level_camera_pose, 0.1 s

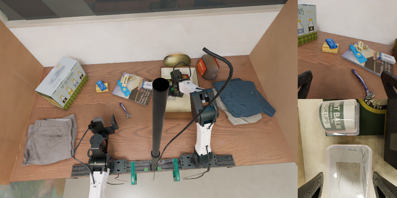R 144 976 556, -11 95 29, 99 12 -2, 63. L -253 835 328, -7 16 98, 98 -19 10, 94. Camera 1007, -1 88 47, 100 2 0
R536744389489595529599512498063 L437709332493516598598481510094

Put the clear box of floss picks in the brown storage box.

R536744389489595529599512498072
